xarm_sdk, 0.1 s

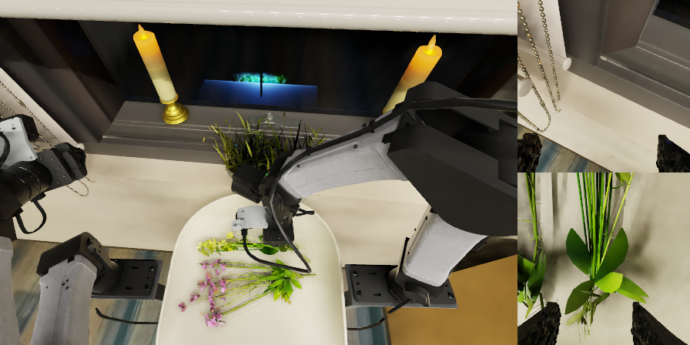R 113 -53 -23, -10 2 -99, 99 4 -10, 47. L 192 384 183, 79 22 -58, 34 -94 10, 74. Camera -79 -23 573, 54 2 -84, 2 -100 -1
right.set_servo_cartesian([112.7, -53.1, -23.3, -174.0, -1.3, 92.0])
right.set_gripper_position(423)
left.set_servo_cartesian([191.8, 384.3, 183.4, 170.0, -54.2, 27.8])
left.set_gripper_position(671)

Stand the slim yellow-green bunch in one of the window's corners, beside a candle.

right.set_servo_cartesian([109.7, -54.6, -25.0, -173.0, -0.5, 92.8])
right.set_gripper_position(418)
left.set_servo_cartesian([140.1, 398.9, 175.2, 178.3, -44.0, 33.8])
